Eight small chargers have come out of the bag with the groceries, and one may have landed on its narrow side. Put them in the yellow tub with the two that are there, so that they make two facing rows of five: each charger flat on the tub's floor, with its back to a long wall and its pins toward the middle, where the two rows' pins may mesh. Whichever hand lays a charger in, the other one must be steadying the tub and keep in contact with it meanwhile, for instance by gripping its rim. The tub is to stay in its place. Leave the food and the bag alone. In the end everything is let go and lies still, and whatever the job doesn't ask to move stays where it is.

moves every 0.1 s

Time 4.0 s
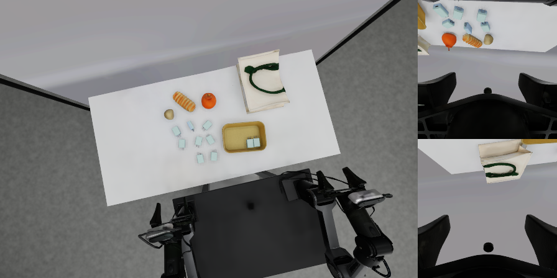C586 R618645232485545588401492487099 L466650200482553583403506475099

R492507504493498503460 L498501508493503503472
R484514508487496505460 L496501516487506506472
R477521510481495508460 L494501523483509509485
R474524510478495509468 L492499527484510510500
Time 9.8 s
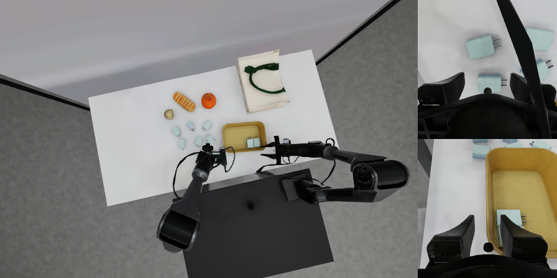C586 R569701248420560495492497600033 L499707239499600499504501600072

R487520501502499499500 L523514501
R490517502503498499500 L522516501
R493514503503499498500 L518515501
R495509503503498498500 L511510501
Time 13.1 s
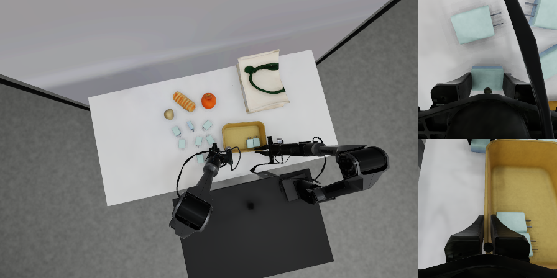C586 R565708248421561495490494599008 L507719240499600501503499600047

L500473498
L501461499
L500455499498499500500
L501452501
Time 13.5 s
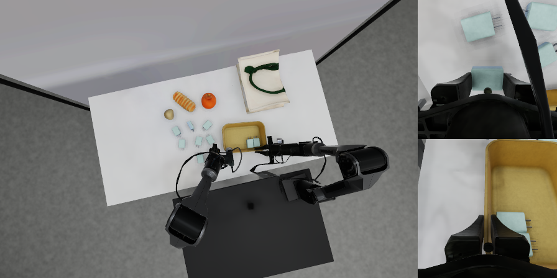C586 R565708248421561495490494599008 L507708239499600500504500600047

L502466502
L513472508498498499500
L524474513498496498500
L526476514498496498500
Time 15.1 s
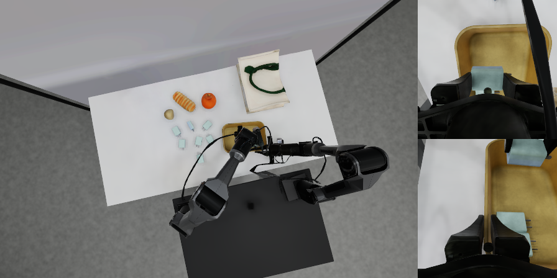C586 R565708248421561495489494599008 L540700260504600498493503600047

L525515502497497498500
L518517497497498499500
L515514497497498499500
L514510499498498498500
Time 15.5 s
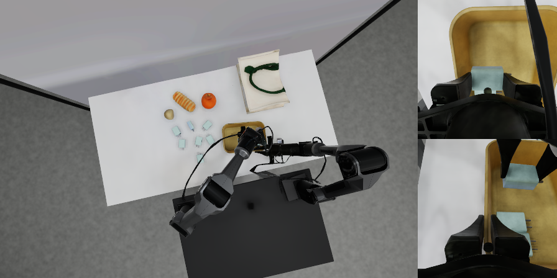C586 R565708248421561495489494599008 L545706259503600495491506599047

L512504501499499497500
L511503500499499498500
L510502500
L510503500498499499500
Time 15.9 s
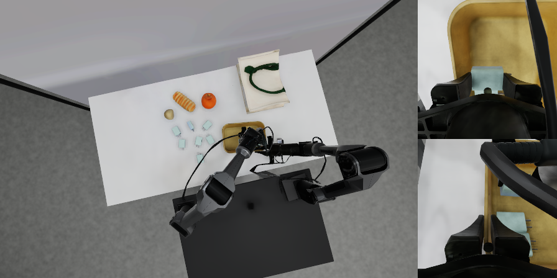C586 R565708248421561495489494599008 L546709259503600493491507599047

L509504500
L509504499
L508502498498499499500
L508499499
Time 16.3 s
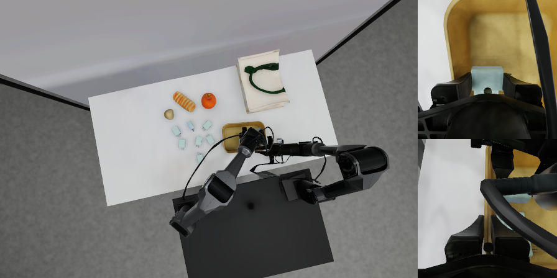C586 R565708248421561495489494599008 L547712259502600493490508599047

L506497500
L505495499
L505495499
L504496499
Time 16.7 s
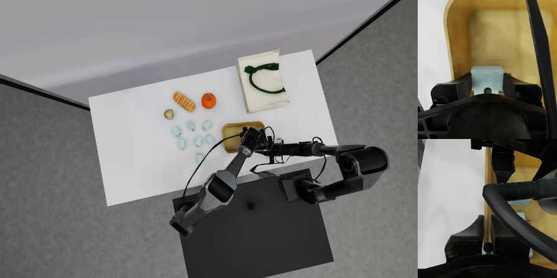C586 R565708248421561495489494599008 L549711259503600492490508599047

L502498499
hold
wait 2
L500503500
L501506500
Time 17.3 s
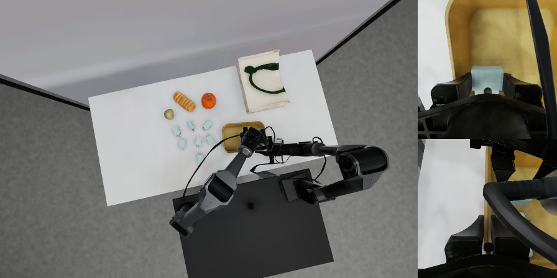C586 R565708248421561495489494599008 L549711258504600492490509599047

L501509500
L502511500
L503511501
L504511501
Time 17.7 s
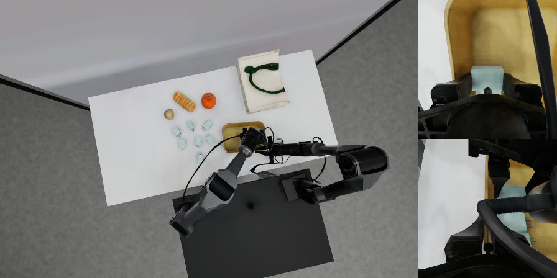C586 R565708248421561495489494599008 L549714257502599490490510599047

L505510502
L505509503
L506507504
L506506504
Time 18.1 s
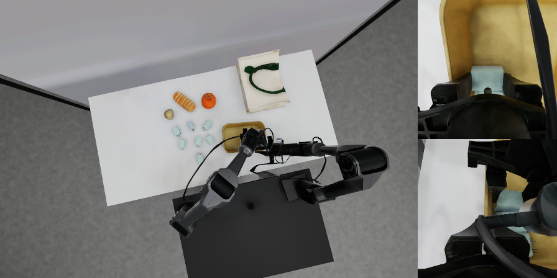C586 R565708248421561495490494599008 L550717257502599490490511599047

L505504504
L504504504
L503503504
L503503504
L503503503
L503502504
L503503504
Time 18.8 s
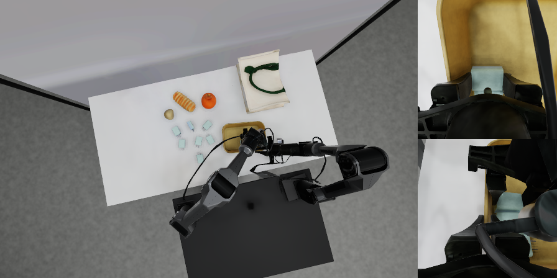C586 R565708248421561495490494599008 L550717257502599490490510599047

L503503503
L502502503501500499514
L501502501501500500507
hold
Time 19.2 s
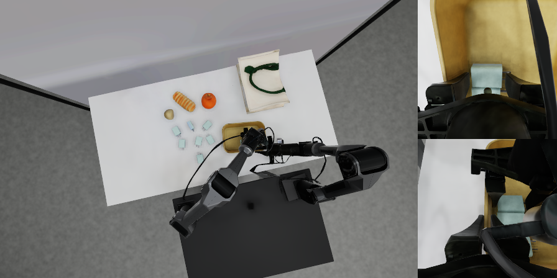C586 R565708248421561495490494599008 L551718258504600492490509599055

L499502499
L499502498
L499501499
L499501498
L496489499
L494477500
L485461503501498500500
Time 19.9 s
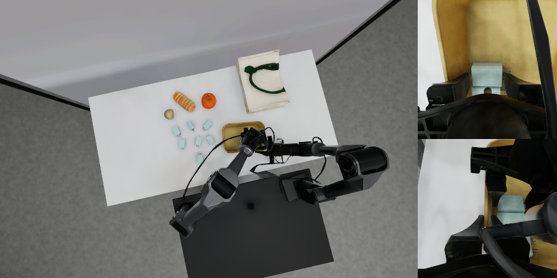C586 R565708248421561495490494599008 L551716258504600492490509599054

L476446507503496499500
L464454508503492500517
L454468508502488502517
L452482506501488503509
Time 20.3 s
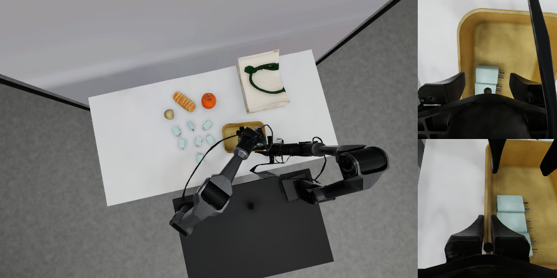C586 R565708248421561495490494599008 L542703258504600493482507598070

L452490505502488503500
L452492506503488502500
L453493506504488502500
L453494506504488502500
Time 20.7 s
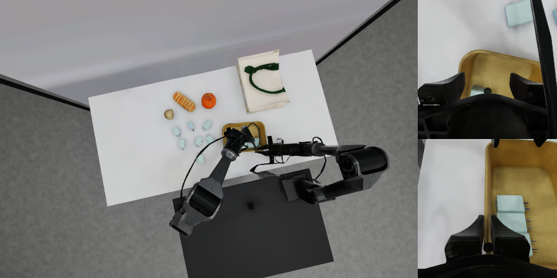C586 R565708248421561495490494599008 L528703257502600494469506595071

L452494506504487502500
L453495506504487501500
L456498505504489501500
L462501505504491501500
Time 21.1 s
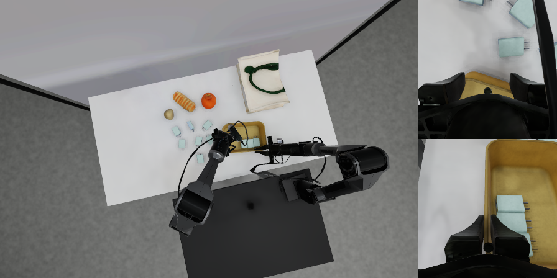C586 R565708248421561495490494599008 L514704257501600496457504590071

L468502505504492501500
L474502505504494501500
L478500505503495501500
L484497505503497501500
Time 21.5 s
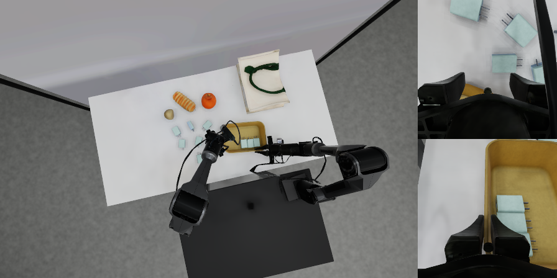C586 R565708248421561495490494599008 L508706257500600498451502587071

L487497505502498501500
L487498504502498501500
L487500504
L487501503
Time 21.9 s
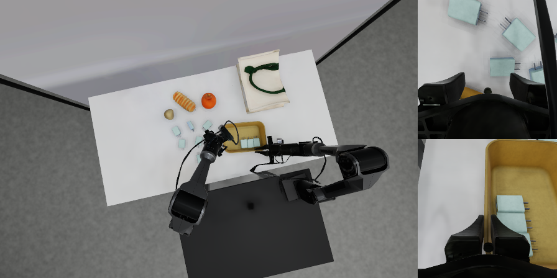C586 R565708248421561495490494599008 L506707257499600498450501587071

L486501504
L486502503
L488500503
L491499503
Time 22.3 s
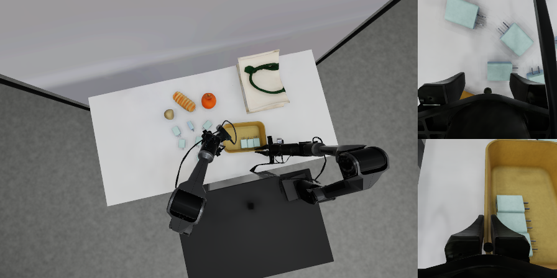C586 R565708248421561495490494599008 L504708257499600499449501586071

L493498503
L493498503
L493498502
L493498502
L494498502
L496497502
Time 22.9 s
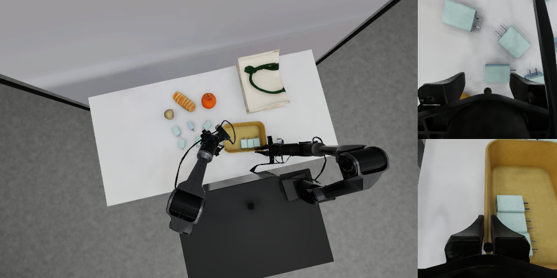C586 R565708248421561495490494599008 L502708257499600499449500586071

L499497501
L500498501
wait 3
L501507507
L502513512501499500500
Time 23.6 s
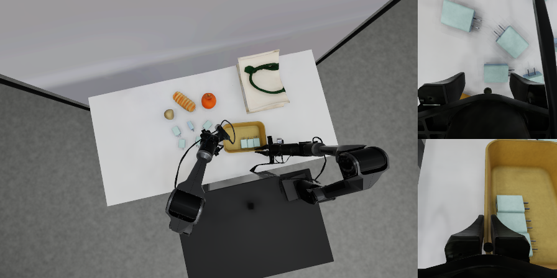C586 R565708248421561495490494599008 L502708258499600499449500586071

L502514514
L502516512
L501516510
L502516508
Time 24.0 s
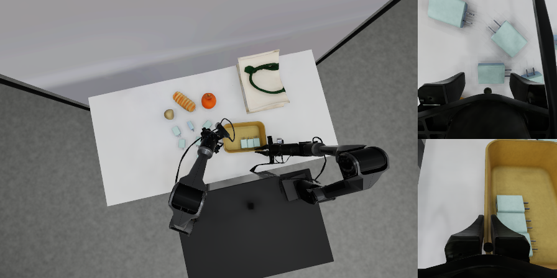C586 R565708248421561495490494599008 L502713261499600500449499586071

L502513507
L501512506
L501511505
L501511504
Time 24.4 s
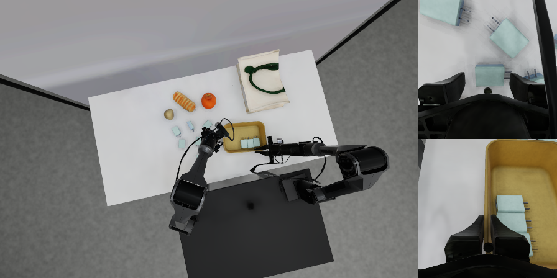C586 R565708248421561495490494599008 L502716262499600500449499586071

L501511504
L501510503
L501508503
L501505503
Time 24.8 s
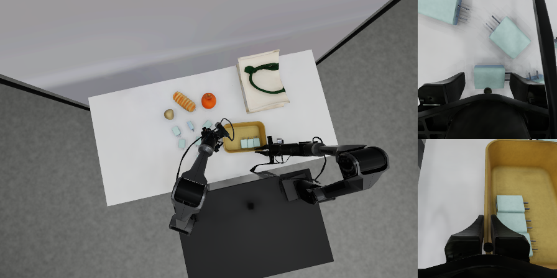C586 R565708248421561495490494599008 L503718262499600500449499586071

L500504502
L500503503
L500504502
L501503502
L501502501
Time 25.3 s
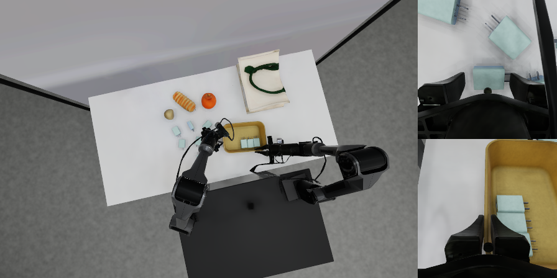C586 R565708248421561495490494599008 L502719262499600500449499586071

hold
hold
hold
L500500500500500499470
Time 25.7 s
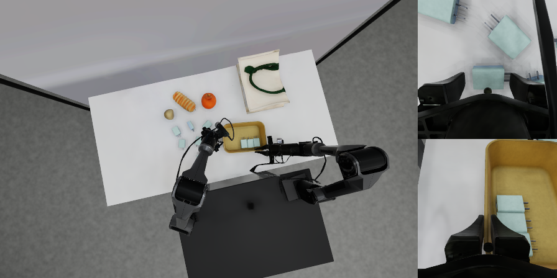C586 R565708248421561495490494599008 L503719262499600500449499586064

L500500500500500500470
L500500500500500500483
L500500500500500500494
L500500500500500500494
L500500500499500500494
L500486499499500500504
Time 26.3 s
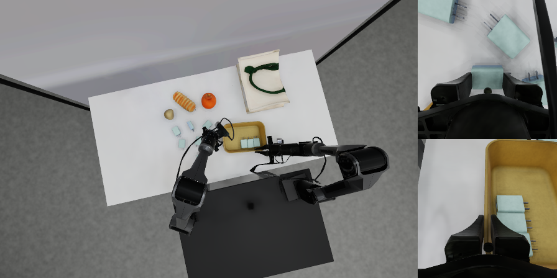C586 R565708248421561495490494599008 L503719263499600501449499586047

L500473498
L502453496498504500500
L504438497498507499500
L517446495498510499500
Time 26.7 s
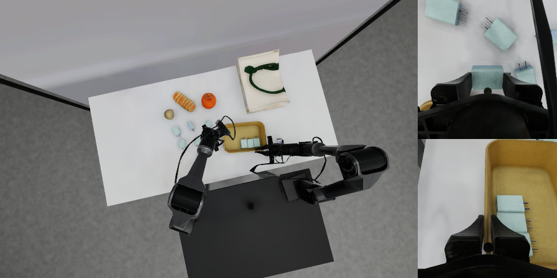C586 R565708248421561495490494599008 L502706264498600500452499588047

L530460492497512498500
L535474489496511498500
L540484488496512498500
L543490489496511498500
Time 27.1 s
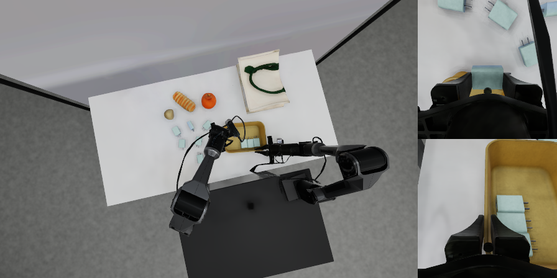C586 R565708248421561495490494599008 L513697263500600499464501593047

L546495489496512499500
L534498489496509499500
L533502488496509499500
L536504489496510499500
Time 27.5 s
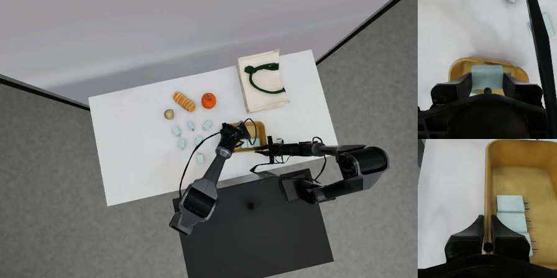C586 R565708248421561495490494599008 L524697263500600497474503597047

L542506488496512499500
L532504488497509499500
L524511488497507499500
L517516490496505500500
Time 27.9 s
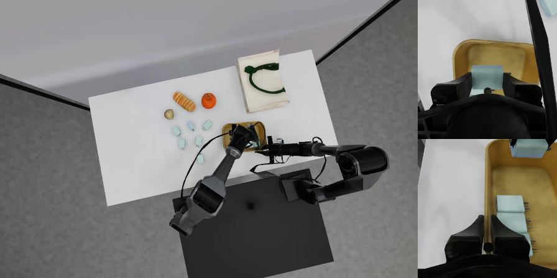C586 R565708248421561495490494599008 L534701261500600495484505599047

L516519491496505500500
L516517492497505499500
L514513493498504499500
L512507494499503499500
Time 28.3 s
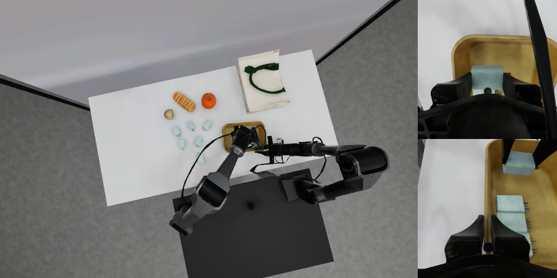C586 R565708248421561495490494599008 L536707259499600491488508599047

L511505495
L510505496
L510506496
L510507496
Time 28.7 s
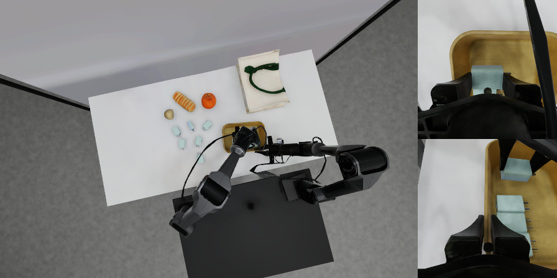C586 R565708248421561495490494599008 L538709259499600492489508599047

L510507495
L509505495
L508502496
L507500496
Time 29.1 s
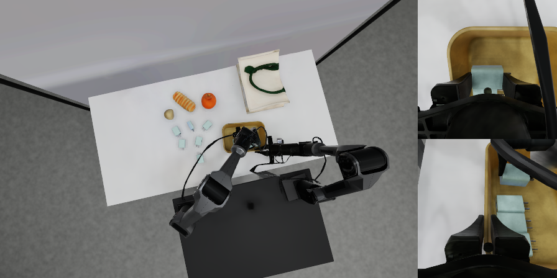C586 R565708248421561495490494599008 L539711259499600492490508599047

L506500496
L506499496
L506499496
L505499497
L503499498
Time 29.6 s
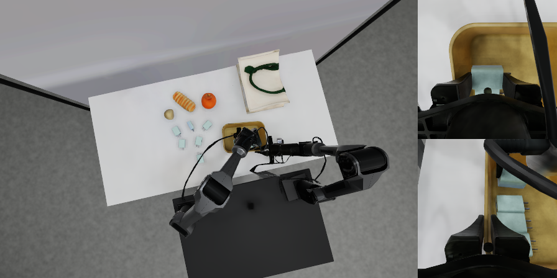C586 R565708248421561495490494599008 L540711258499600491490509599047

hold
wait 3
L501502499
L501505499
L501508498
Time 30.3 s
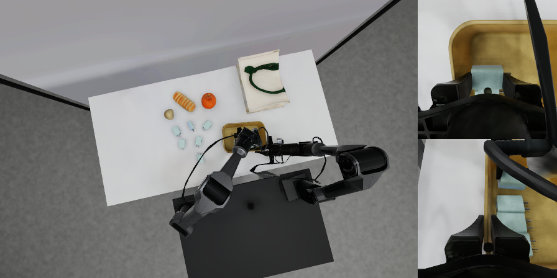C586 R565708248421561495490494599008 L541711258500600492490508599047

L501511497
L500513497
L500514496
L501513496
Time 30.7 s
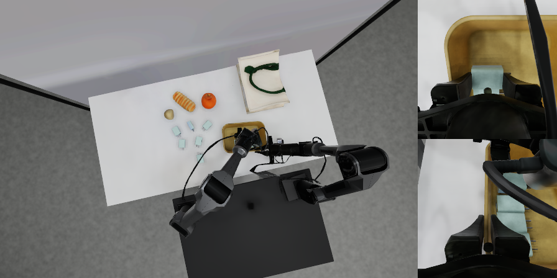C586 R565708248421561495490494599008 L541714258500600492490508599047

L501512497
L501510497
L501508499
L501506499
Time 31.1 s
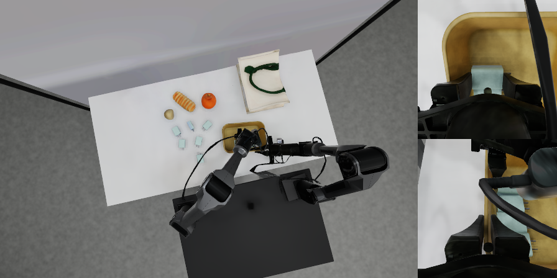C586 R565708248421561495490494599008 L542717257500600492490508599047

L501505500
L501504500
L501504500
L501503500
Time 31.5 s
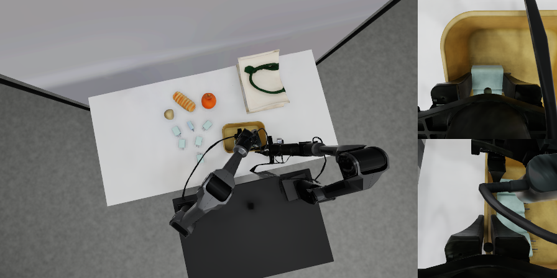C586 R565708248421561495490494599008 L542717257500600492490508599047

L501502500
L501502500
hold
L500502500499500500514
L500501500499500500507
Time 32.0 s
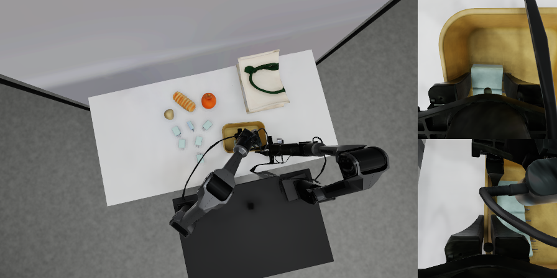C586 R565708248421561495490494599008 L542718257500600491490508599054

hold
hold
hold
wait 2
L496488500
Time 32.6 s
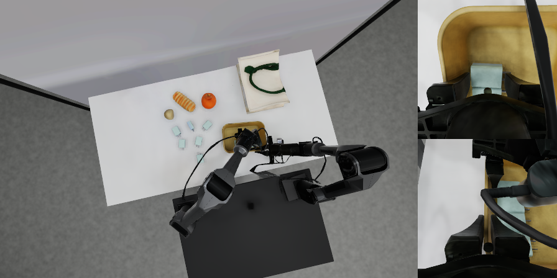C586 R565708248421561495490494599008 L543718257500600491489509599054

L494477501
L486460503
L479448506501499500500
L468456502502498501517
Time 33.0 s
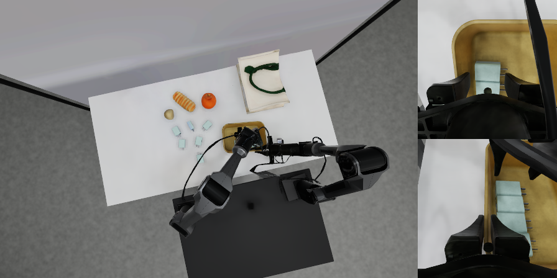C586 R565708248421561495490494599008 L540707258501600492489508599058

L459470496502498502517
L460485492502499503509
L459495491502499503500
L458498492504499502500
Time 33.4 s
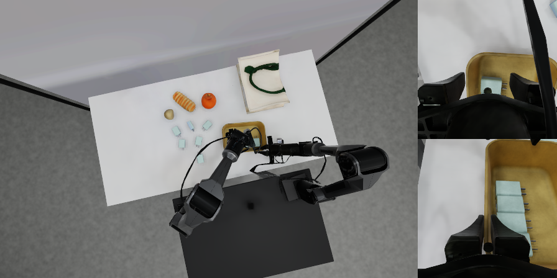C586 R565708248421561495490494599008 L528701254499600491486509599071

L459499491504499502500
L457500491504498502500
L456501491505498502500
L458501491505499502500
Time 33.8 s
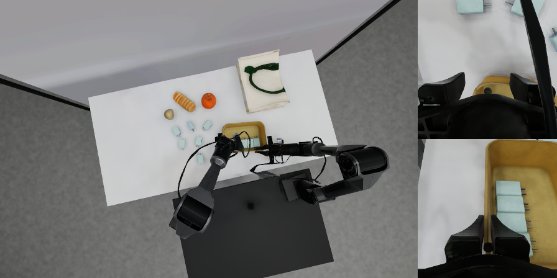C586 R565708248421561495490494599008 L515702249498600493482506598071

L458503491505499502500
L457506490504499503500
L459507491504499503500
L462507492504500502500
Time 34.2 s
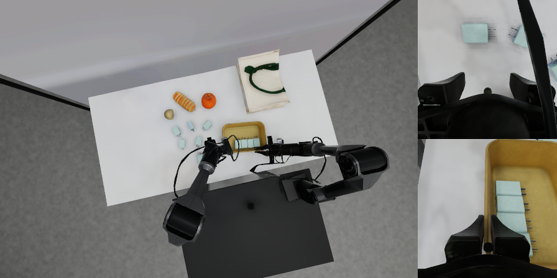C586 R565708248421561495490494599008 L502704245496600496479503598071

L467507493503500502500
L472506494503500501500
L477505495503501501500
L481504496503501501500
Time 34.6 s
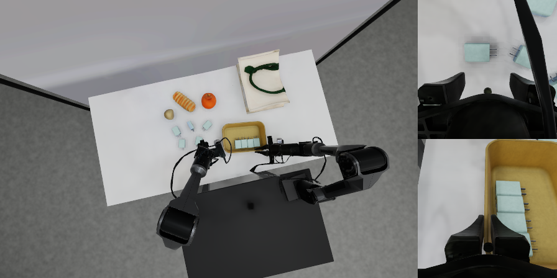C586 R565708248421561495490494599008 L494706242496600497478502598071

L487502498
L488501498
L488501498
L487501498
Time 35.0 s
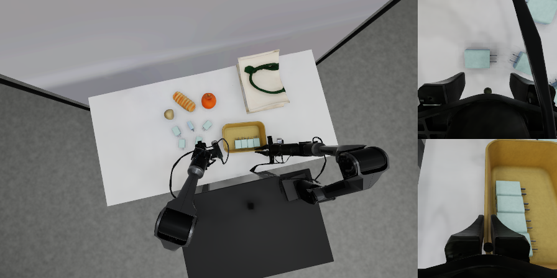C586 R565708248421561495490494599008 L492707241495600498478501597071

L488502498
L488502497
L489501497
L491500498
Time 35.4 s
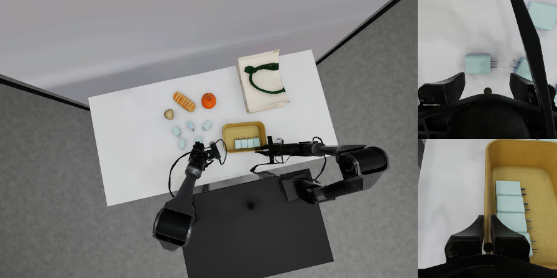C586 R565708248421561495490494599008 L489708241496600498478501597071

L493499499
L495499500
L496499500
L496499500
